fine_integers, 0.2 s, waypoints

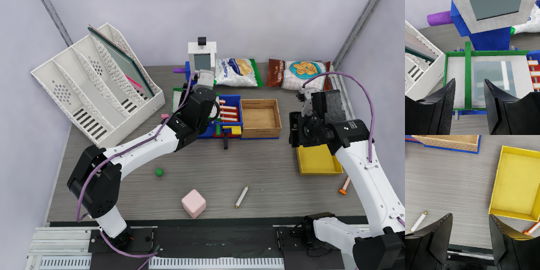R 265 -264 211, 57 8 -82, 13 -99 -2, 48. L 417 70 226, 95 7 -31, -1 -97 -25, 36. Camera -140 21 964, 49 2 -87, -1 -100 -2
26501,-26431,21136,-29417,-1792,-9261,4789,41709,6995,22642,-23792,2290,-17178,3604

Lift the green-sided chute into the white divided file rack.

26501,-26417,21123,-29416,-1792,-9263,4834,41861,7361,21917,-23802,2266,-16964,3796
